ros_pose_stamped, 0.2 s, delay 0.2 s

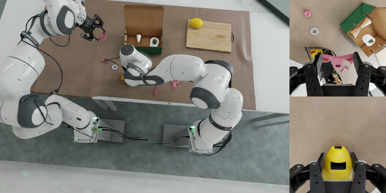R 306 114 26, -2 1 -100, -89 -45 2, 56. L 445 287 282, 10 -38 -92, 77 -56 31, 61. Camera -141 -8 1182, 26 1 -97, 8 -100 1
right_pose: {position: {x: 0.3062, y: 0.1137, z: 0.0262}, orientation: {x: 0.851, y: -0.524, z: -0.011, w: 0.003}}
right_gripper: {position: 0.0561}
left_pose: {position: {x: 0.4446, y: 0.2867, z: 0.2818}, orientation: {x: 0.882, y: 0.426, z: -0.040, w: 0.198}}
left_gripper: {position: 0.0611}

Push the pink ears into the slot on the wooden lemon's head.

right_pose: {position: {x: 0.3174, y: 0.0956, z: 0.0692}, orientation: {x: 0.838, y: -0.542, z: -0.032, w: -0.048}}
right_gripper: {position: 0.0158}
left_gripper: {position: 0.0214}
